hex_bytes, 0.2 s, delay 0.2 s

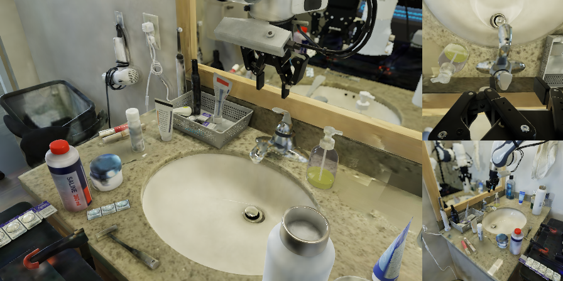R 131 309 642, 12 98 16, -76 -1 64, 57. Camera 523, 0 57 82, 100 0 0

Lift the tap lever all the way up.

7F58057FF8078057FD58E
